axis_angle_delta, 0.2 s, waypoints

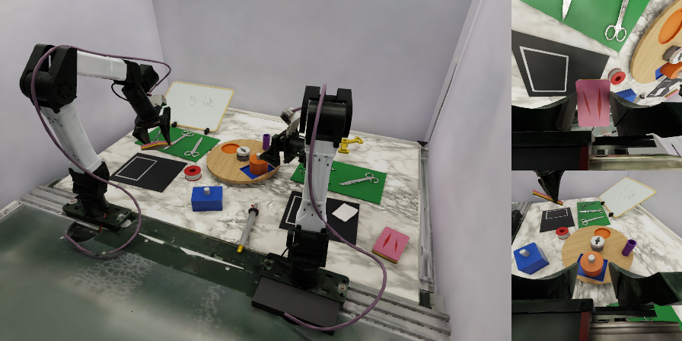R 354 -92 110, 25 96 -13, 97 -25 0, 66. L 270 267 108, 23 -21 -95, 34 -90 28, 66. Camera -473 -370 673, 75 29 -59, 37 -93 0

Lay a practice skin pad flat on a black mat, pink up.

right position: -0.4 0.0 -0.5; rotation: 0.03 0.40 0.92 1.1; gripper: 6.6
left position: 0.9 3.7 -2.0; rotation: 0.59 -0.72 -0.36 17.5; gripper: 2.5
